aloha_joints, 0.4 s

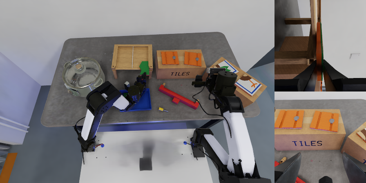R joints -3 42 49 -36 -1 0, 277 -316 260, 85 -4 -53, -5 -100 0, 61. L joints -48 122 48 78 -24 -88, 399 -28 124, 92 -40 0, 0 1 100, 8. Camera -117 22 862, 47 0 -88, -3 -100 -2
[-0.842, 2.136, 0.838, 1.358, -0.426, -1.533, 0.09, -0.051, 0.737, 0.862, -0.631, -0.011, 0.003, 0.69]

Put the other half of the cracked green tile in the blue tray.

[-0.916, 2.092, 0.736, 1.419, -0.505, -1.533, 0.00, -0.051, 0.737, 0.862, -0.631, -0.011, 0.003, 0.70]
